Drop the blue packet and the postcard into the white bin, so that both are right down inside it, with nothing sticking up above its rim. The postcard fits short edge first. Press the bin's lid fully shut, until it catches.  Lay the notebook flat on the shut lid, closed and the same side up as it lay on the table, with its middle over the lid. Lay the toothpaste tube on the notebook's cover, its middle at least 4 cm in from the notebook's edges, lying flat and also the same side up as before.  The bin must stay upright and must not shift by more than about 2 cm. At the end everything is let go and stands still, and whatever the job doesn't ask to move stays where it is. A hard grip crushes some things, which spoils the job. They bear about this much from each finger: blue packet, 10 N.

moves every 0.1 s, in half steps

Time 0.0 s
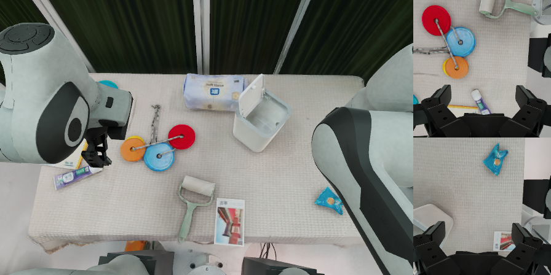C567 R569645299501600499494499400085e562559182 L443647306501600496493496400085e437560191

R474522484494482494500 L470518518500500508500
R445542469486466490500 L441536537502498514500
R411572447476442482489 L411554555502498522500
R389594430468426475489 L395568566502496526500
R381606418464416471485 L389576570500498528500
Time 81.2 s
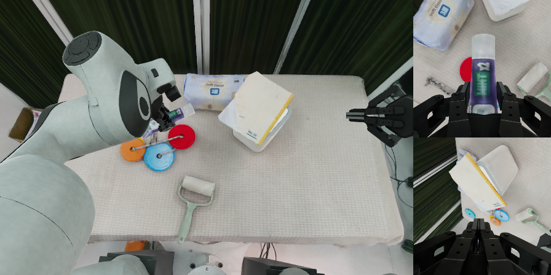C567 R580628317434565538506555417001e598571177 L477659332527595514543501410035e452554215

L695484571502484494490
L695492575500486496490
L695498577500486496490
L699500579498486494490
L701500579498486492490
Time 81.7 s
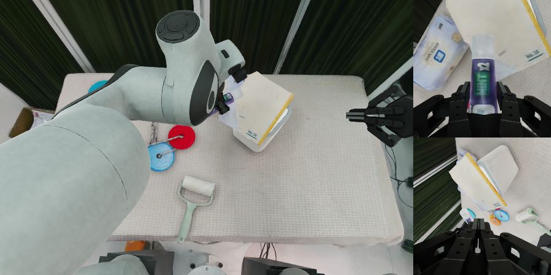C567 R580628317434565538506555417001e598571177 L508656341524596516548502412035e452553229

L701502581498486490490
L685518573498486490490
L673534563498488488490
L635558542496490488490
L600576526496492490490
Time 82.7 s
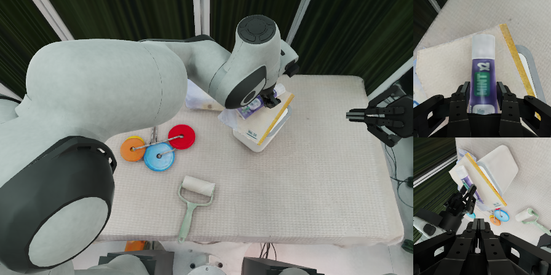C567 R580628317434565538506555417001e598571177 L543671353526595515553499415035e451564268

L520508502504496496490
L520502500504496496490
L518500498
L518500498
L516500500
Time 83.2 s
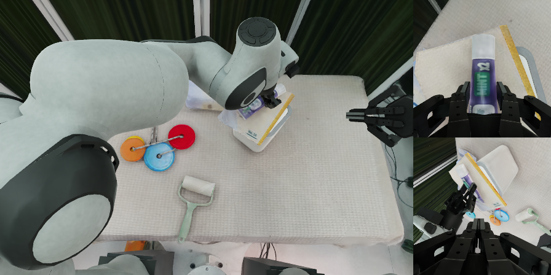C567 R580628317434565538506555417001e598571177 L544671353526595516553500416035e452564268

L514500498
L508502498
hold
hold
hold
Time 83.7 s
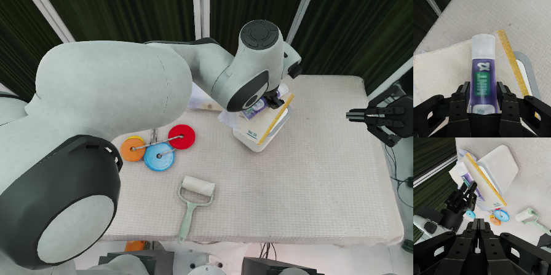C567 R580628317434565538506555417001e598571177 L546671353527595517555500416035e452565268

hold
hold
hold
hold
L500500498500500500527
L500498498500500500527
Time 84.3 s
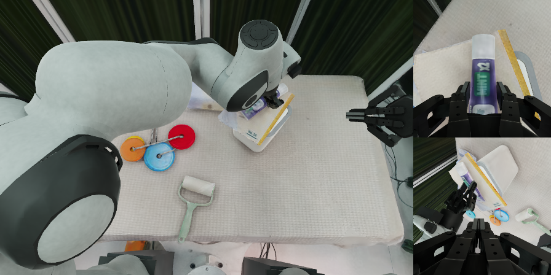C567 R580628317434565538506555417001e598571177 L545671353527595518555500416039e452565268

L500500498500500500527
L498500498500500500519
L498500498500500502511
hold
L494482494
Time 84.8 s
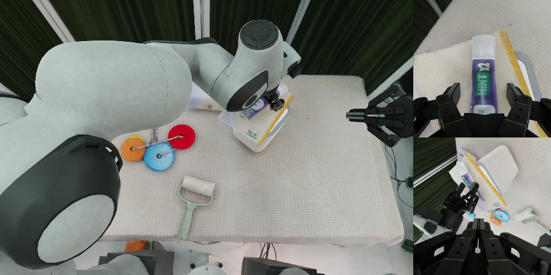C567 R580628317434565538506555417001e598571177 L545671353527595518555500416062e452564268

L488462490
L482438486
L474416480
L462396475
L451384469
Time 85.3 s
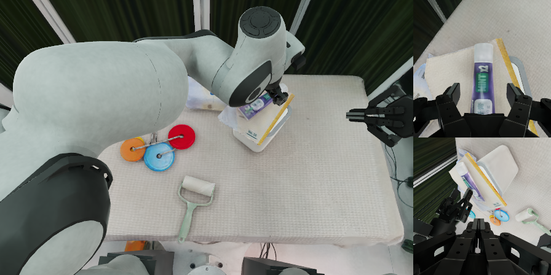C567 R580628317434565538506555417001e598571177 L545660353529594519556500417062e452561262

L449386467496504504500
L451394465496504504500
L461430469496504504500
L472462472498504504500
L482488476496504504500
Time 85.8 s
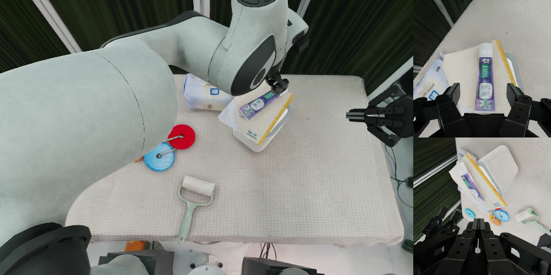C567 R580628317434565538506555417001e598571177 L540645351528594520556501417062e451556249

L488502478494504502500
L490504482494504502500
L490500486494504502500
L492496488
L494494492
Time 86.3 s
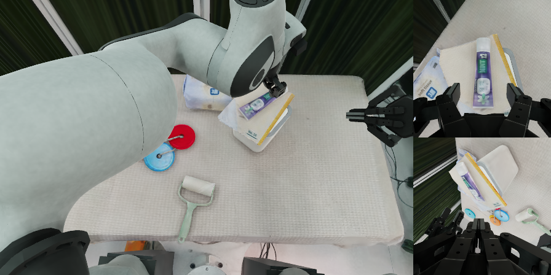C567 R580628317434565538506555417001e598571177 L538646349527595517555500416062e451556248

L498494496
L498494498
L500498500
hold
hold
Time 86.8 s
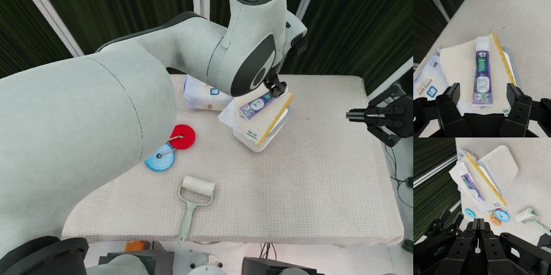C567 R580628317434565538506555417001e598571177 L538645348527595517554500416062e451555247

hold
R500500500500500500540
R500500500500500500540
R500500500500500500540
R500500500500500500540
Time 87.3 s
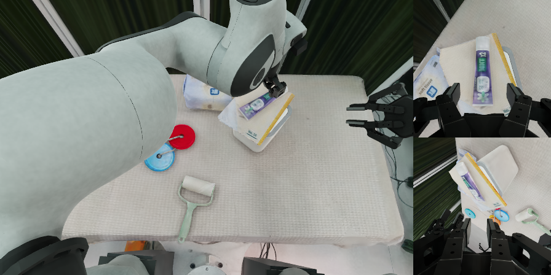C567 R580628317434565538506555417023e598571177 L538645348527595517554500416062e451555247

R500500500500500500538
R500500500500500500528
R500500500500500500519
R500500500500500500510
hold
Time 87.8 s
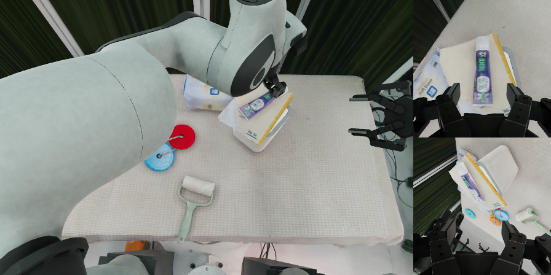C567 R580628317434565538506555417060e598571177 L538645348527595517554500416062e451555247

hold
hold
hold
hold
hold
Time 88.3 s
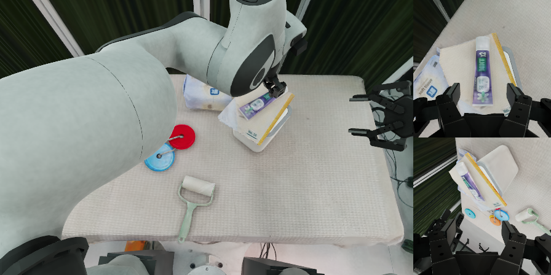C567 R580628317434565538506555417060e598571177 L538645348527595517554500416062e451555247

hold
hold
hold
hold
hold
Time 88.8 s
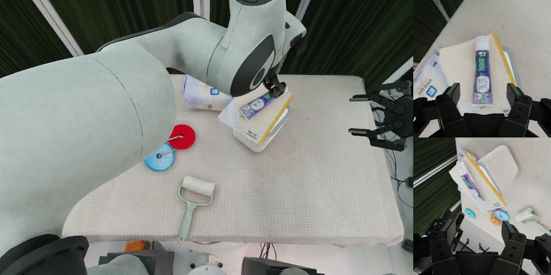C567 R580628317434565538506555417060e598571177 L538645348527595517554500416062e451555247

done
